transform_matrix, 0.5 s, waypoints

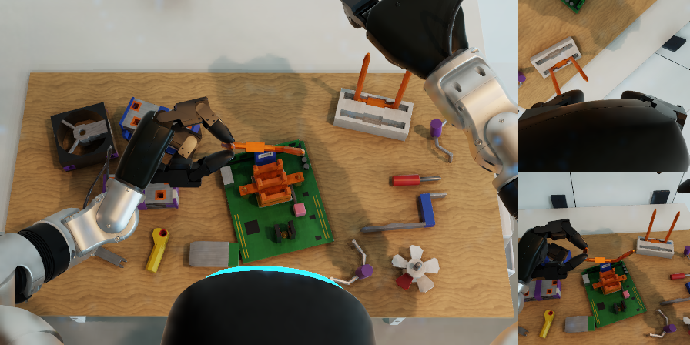R 423 -87 252, 39 26 -88, 46 78 43, 38, tips -31 60 136, -31 105 128, -56 40 57. L 311 67 177, 9 -99 -13, 89 2 46, 7, tips -1 76 128, 3 89 130, 43 42 57. Camera 0 0 859, 38 4 -92, 9 -100 -1
right matrix: -0.801 0.455 0.389 0.423 0.569 0.782 0.255 -0.087 -0.188 0.426 -0.885 0.252; gripper: 0.038; thumb: -0.031 0.060 0.136; index: -0.031 0.105 0.128; middle: -0.056 0.040 0.057
left matrix: 0.453 0.887 0.089 0.311 0.152 0.021 -0.988 0.067 -0.878 0.461 -0.126 0.177; gripper: 0.007; thumb: -0.001 0.076 0.128; index: 0.003 0.089 0.130; middle: 0.043 0.042 0.057

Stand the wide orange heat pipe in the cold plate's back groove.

right matrix: -0.801 0.456 0.389 0.422 0.569 0.782 0.255 -0.087 -0.188 0.426 -0.885 0.251; gripper: 0.044; thumb: -0.031 0.061 0.136; index: -0.030 0.104 0.127
left matrix: 0.165 0.944 0.287 0.319 0.047 0.283 -0.958 0.063 -0.985 0.172 0.003 0.171; gripper: 0.000; index: 0.003 0.089 0.131
